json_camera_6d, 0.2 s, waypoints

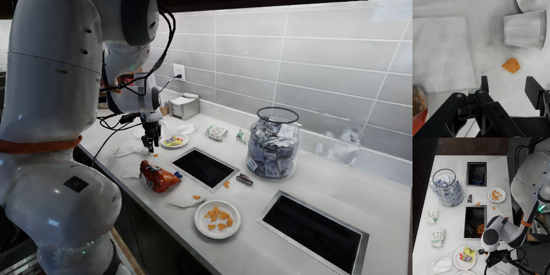R -247 48 956, -1 87 50, 27 -48 84, 49. Camera 574, -1 -87 -50
{"arm": {"position": [-0.247, 0.048, 0.956], "rotation": [-0.964, -0.141, 0.225, 0.266, -0.475, 0.839], "gripper": 0.049}}

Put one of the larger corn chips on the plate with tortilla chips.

{"arm": {"position": [-0.245, 0.053, 0.968], "rotation": [-0.959, -0.134, 0.248, 0.282, -0.482, 0.830], "gripper": 0.050}}
